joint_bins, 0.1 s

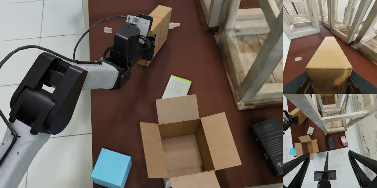R joints -14 78 99 -84 -6 -12, 278 -360 496, 48 0 -88, -1 -100 0, 98. L joints -28 160 109 31 -6 -4, 622 -2 158, 87 -35 -34, -36 -93 3, 45. Camera 0 -4 850, 51 2 -86, 1 -100 -1

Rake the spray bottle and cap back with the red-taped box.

128 128 128 128 128 128 255 128 131 131 128 128 128 0
